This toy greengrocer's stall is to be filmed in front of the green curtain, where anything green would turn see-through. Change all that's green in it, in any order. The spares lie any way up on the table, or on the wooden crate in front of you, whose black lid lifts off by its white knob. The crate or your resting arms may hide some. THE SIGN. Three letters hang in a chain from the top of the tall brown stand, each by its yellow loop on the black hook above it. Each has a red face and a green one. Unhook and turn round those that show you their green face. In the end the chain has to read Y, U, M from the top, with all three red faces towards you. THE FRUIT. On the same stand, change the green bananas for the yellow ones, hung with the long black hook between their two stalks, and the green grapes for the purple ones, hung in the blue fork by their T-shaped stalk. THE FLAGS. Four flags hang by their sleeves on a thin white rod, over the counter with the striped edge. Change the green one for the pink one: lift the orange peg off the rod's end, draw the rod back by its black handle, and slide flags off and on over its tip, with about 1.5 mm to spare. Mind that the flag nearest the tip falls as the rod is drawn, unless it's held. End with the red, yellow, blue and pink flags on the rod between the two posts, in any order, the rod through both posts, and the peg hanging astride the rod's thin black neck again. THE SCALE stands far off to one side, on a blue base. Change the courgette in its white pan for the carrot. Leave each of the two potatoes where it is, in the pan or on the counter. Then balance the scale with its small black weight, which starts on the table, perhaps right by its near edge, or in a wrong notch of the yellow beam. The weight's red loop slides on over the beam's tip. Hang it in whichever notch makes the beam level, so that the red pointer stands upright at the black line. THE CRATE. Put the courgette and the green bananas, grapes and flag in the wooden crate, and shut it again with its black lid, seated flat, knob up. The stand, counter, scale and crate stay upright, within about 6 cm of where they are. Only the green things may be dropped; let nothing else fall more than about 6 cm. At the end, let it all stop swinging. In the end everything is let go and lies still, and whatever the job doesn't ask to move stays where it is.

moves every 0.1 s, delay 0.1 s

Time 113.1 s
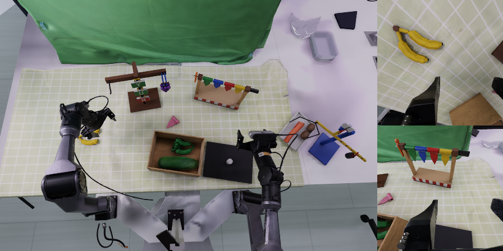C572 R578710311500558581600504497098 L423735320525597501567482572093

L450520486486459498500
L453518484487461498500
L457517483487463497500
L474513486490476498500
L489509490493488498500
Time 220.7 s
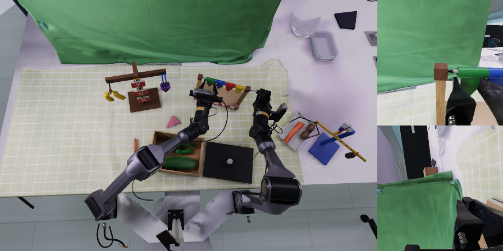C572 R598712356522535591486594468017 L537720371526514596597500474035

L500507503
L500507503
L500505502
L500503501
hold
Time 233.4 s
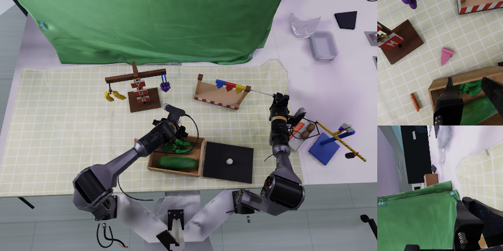C572 R616711351523535591487594467017 L497725321508597524590504456056

L495555532482523512513
L493553528482522509508
L493535521487518504500
L495520515490514501500
L497505507494507499500
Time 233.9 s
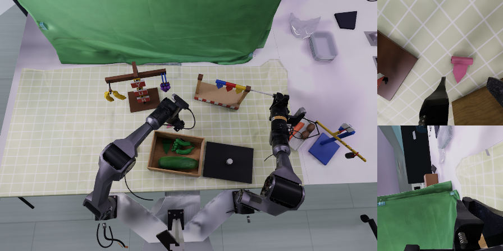C572 R616711351523535591487594467017 L495746336497600501572503431072

L500498502497503499500
L501496499
L501496499
L500497499
L500497499
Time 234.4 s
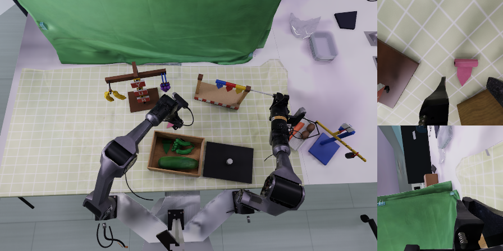C572 R616711351523535591487594467017 L494747338497600499569501427072

L500497499
L500498500
hold
hold
hold
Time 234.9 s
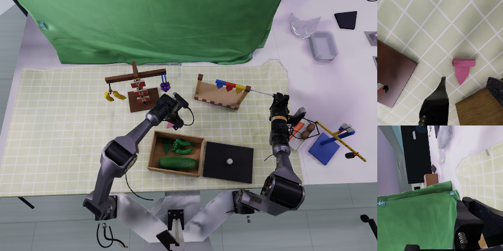C572 R616711351523535591487594467017 L495747337498600498569500427072

hold
L500507500500500500475
L500514499499500500475
L500521499499500500488
L501527499
L501524501
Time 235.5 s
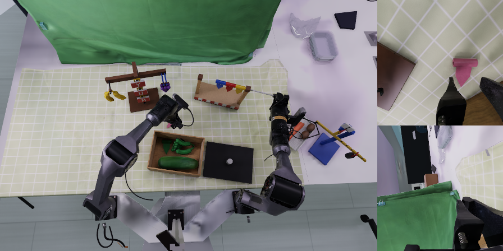C572 R616711351523535591487594467017 L495750337497600496569499427048

L501519501
L501511501
L501506501
L501504500
L500504500
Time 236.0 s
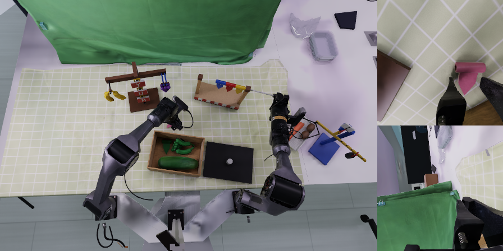C572 R616711351523535591487594467017 L495755337497600496569499427048

L500504500
L500504500
L500503500
hold
hold
hold
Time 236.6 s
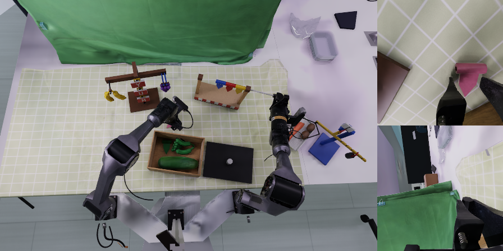C572 R616711351523535591487594467017 L495756337498600497569499427048

hold
L500500500500500500472
L500500500500500500472
L500500500500500500486
L500500500500500500492
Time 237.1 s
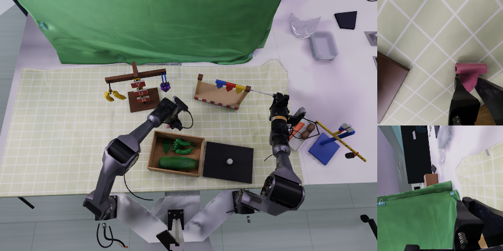C572 R616711351523535591487594467017 L495756337498600497569499427029

L500500500500500500492
L500500500500500500492
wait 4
L500487500
L501475500501500499490
L509472501502501496490
L518472502503503493490
L530481505506504489490
L540488506508505486490
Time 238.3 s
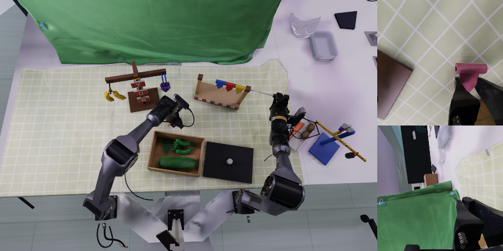C572 R616711351523535591487594467017 L497751338502600498568497427029

L534491505507504488490
L538491507508504486490
L541491508509504484490
L537492507508504486490
L539492507509504486490
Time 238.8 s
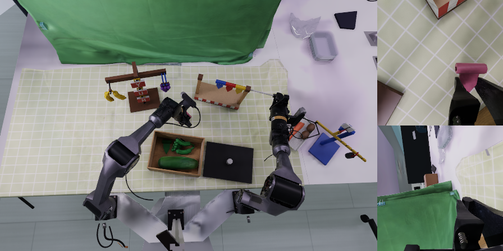C572 R616711351523535591487594467017 L510749342520598508564493424029

L541491507510503485490
L535492506508503487490
L537489507510502486490
L539486508511501484490
L532487507509501487490
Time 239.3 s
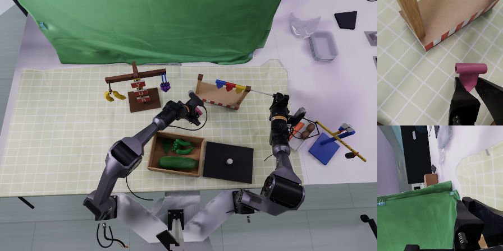C572 R616711351523535591487593467017 L523747345538591519561491421029

L533484508510500486490
L535482510512499484490
L538476512515497482490
L537474513515496481490
L532472514516495482490
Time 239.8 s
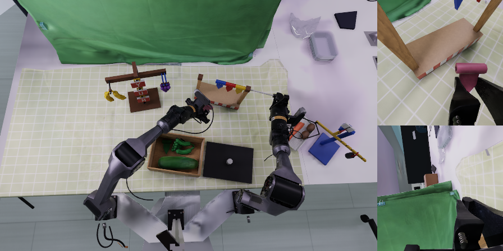C572 R616711351523535591487593467017 L536743350555576534561492421029

L528471515516493483490
L522471516516491484490
L518470516516490484490
L511471516516488485490
L507471516515487485490
